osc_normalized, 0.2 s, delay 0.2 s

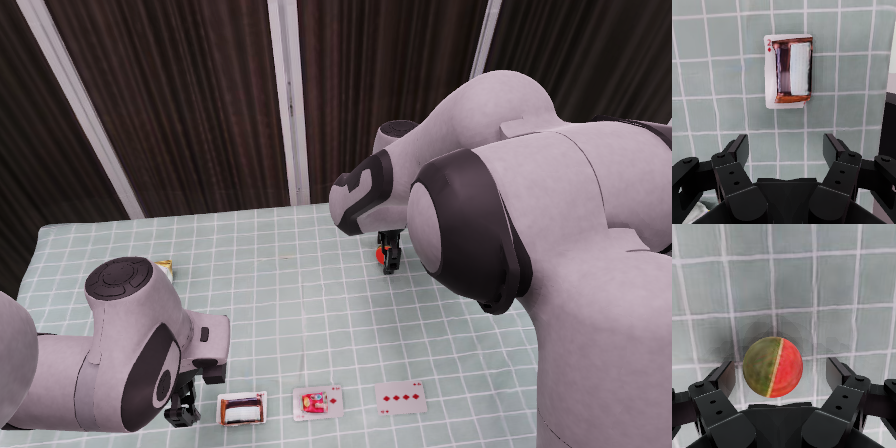R 598 -163 29, -3 1 -100, -100 -5 3, 78. L 299 185 77, 0 -1 -100, -100 -4 0, 66. Camera 9 -36 809, 66 -2 -75, -4 -100 -1

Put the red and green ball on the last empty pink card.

[0.000, 0.001, -0.003, 0.000, 0.000, 0.000, -0.83, -0.008, 0.166, -0.007, 0.005, 0.004, -0.003, -0.44]
